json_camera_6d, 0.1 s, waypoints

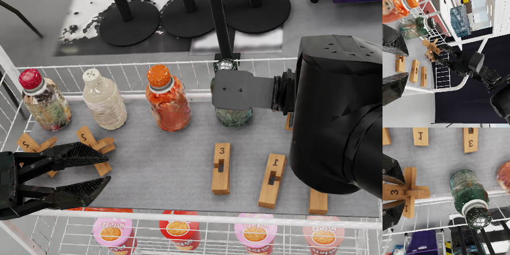R 174 -38 800, 12 -1 99, 11 -99 -3, 24. L -128 60 726, 98 -15 13, 19 85 -48, 27. Camera 733, -19 -58 -79
{"right": {"position": [0.174, -0.038, 0.800], "rotation": [-0.987, -0.112, 0.118, 0.110, -0.994, -0.026], "gripper": 0.024}, "left": {"position": [-0.128, 0.060, 0.726], "rotation": [0.037, -0.498, -0.866, 0.193, 0.854, -0.483], "gripper": 0.027}}

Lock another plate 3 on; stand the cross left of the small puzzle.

{"right": {"position": [0.179, -0.028, 0.811], "rotation": [-0.986, -0.113, 0.123, 0.110, -0.994, -0.024], "gripper": 0.000}, "left": {"position": [-0.133, 0.057, 0.725], "rotation": [0.031, -0.491, -0.871, 0.195, 0.857, -0.477], "gripper": 0.028}}
